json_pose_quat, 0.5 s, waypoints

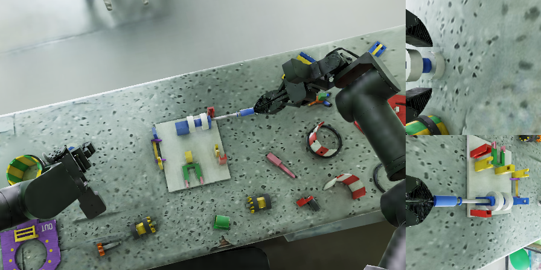R 510 -233 53, -3 70 -71, 100 5 0, 0. L 476 285 27, 47 19 -86, -37 93 1, 61. Camera 148 -13 1018, 31 -5 -95, -17 -99 0
{"right": {"position": [0.510, -0.233, 0.053], "rotation": [0.275, -0.636, -0.671, -0.264], "gripper": 0.000}, "left": {"position": [0.476, 0.285, 0.027], "rotation": [0.255, -0.181, 0.948, 0.052], "gripper": 0.061}}

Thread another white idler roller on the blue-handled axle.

{"left": {"position": [0.478, 0.285, 0.025], "rotation": [0.255, -0.181, 0.948, 0.051], "gripper": 0.058}}
